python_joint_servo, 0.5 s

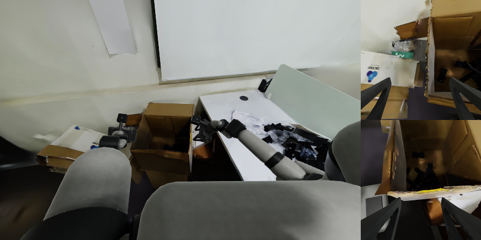R joints -5 30 -29 -112 -17 32 -55, 507 -13 140, 22 63 -74, 97 -21 11, 64. L joints 19 29 18 -123 10 50 -11, 519 379 149, 75 12 -65, 0 -98 -19, 89. Torso joints 720. Base. Camera 60 65 702, 71 1 -71, 0 -100 -2
right.servo_j([-0.095, 0.531, -0.504, -1.963, -0.301, 0.553, -0.953])
right.gripper.move(0.064)
left.servo_j([0.337, 0.498, 0.320, -2.145, 0.171, 0.875, -0.196])
left.gripper.move(0.089)
torso.move(0.720)
base.move(0.000, 0.000, 0.000)

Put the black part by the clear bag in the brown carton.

right.servo_j([-0.043, 0.786, -0.477, -2.137, -0.273, 0.553, -0.981])
right.gripper.move(0.065)
